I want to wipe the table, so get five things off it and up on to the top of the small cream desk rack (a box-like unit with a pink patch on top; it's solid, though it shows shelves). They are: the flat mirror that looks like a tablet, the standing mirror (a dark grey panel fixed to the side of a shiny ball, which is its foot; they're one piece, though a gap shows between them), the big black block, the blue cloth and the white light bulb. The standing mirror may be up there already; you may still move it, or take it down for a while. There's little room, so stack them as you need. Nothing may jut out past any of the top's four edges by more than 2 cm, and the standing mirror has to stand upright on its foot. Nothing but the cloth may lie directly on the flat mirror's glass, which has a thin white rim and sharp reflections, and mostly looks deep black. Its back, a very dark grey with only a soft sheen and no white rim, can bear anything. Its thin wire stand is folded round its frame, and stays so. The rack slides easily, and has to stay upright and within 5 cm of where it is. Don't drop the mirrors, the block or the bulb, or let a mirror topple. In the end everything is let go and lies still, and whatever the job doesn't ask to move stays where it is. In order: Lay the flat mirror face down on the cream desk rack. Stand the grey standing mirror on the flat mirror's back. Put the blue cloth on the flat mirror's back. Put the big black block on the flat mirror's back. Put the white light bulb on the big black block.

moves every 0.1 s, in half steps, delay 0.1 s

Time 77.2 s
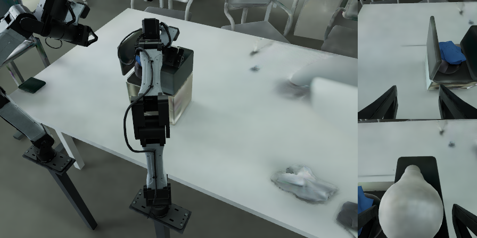C547 R492643470535557574590501456088 L418620465536558573590500456049

R500506500
R500504502
hold
hold
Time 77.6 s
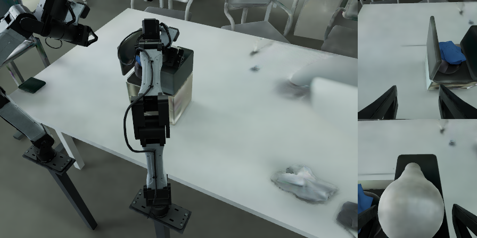C547 R492644470535558574590501457088 L418620465536558573590500456049

hold
R499496492498502498500
R495490482494502499500
R491466465494502499500
R485438452
R479408440
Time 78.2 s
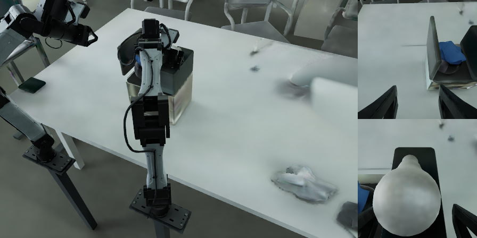C547 R491645467535562571590499457088 L418620465536558573590500456049

R481396426506504499500
R497400393506506497500
R509412367504506497500
R521426351504508497500
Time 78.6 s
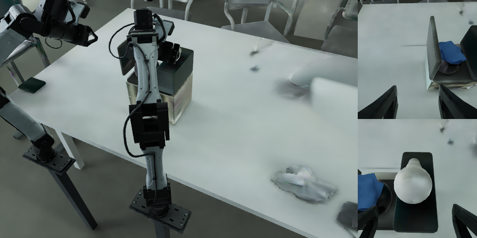C547 R488631457533561573591500459088 L418620465536558573590500456049

R523438353502508498500
R518466390500506498500
R514488429495506497500
R508506471493506497500
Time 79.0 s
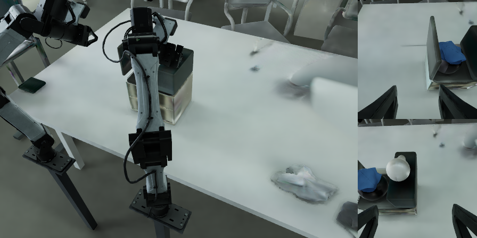C547 R490618434533556576591502459088 L418620465536558573590500456049

R505512491493506497500
R504510499496506499500
R504506501498506498500
R504506501500506498500
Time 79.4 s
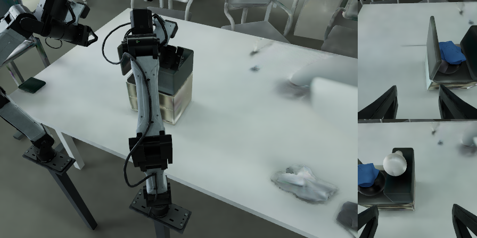C547 R490619433533558574591501458088 L418620465536558573590500456049

R505504503
R503504504
hold
hold
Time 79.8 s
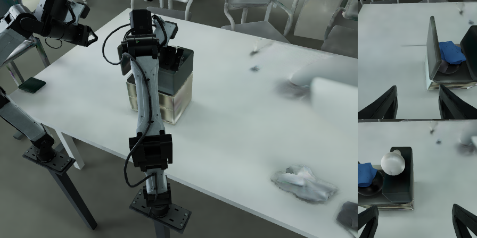C547 R491620433535558573590500457088 L418620465536558573590500456049

hold
hold
R499500504
R499500504
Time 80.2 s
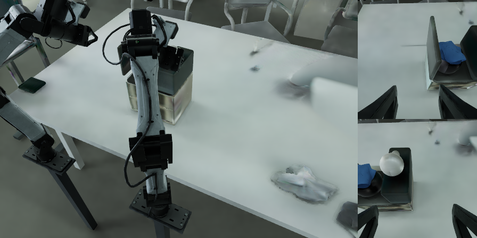C547 R491620433536558573590500456088 L418620465536558573590500456049

R499500504
R499500504
R499500504
R499500504
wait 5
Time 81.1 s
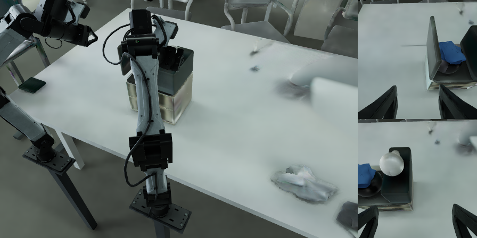C547 R491620433536558573590500456088 L418620465536558573590500456049

hold
hold
hold
hold
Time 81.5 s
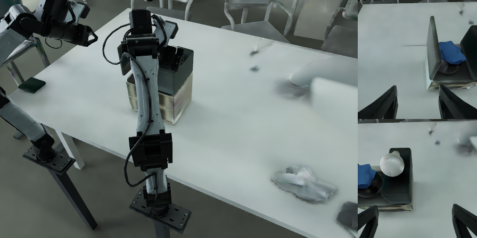C547 R491620433536558573590500456088 L418620465536558573590500456049

done
